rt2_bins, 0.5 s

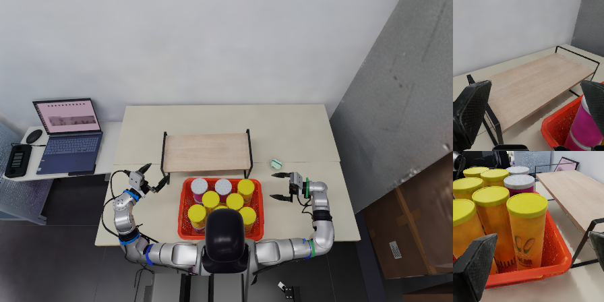R 256 -195 231, 19 96 -21, 98 -19 0, 80. L 293 252 310, 80 -59 -10, -59 -80 0, 81. Camera -129 11 1174, 50 -2 -86, -3 -100 1

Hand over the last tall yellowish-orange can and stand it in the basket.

0 128 128 128 129 128 128 2 128 128 128 128 128 128 0
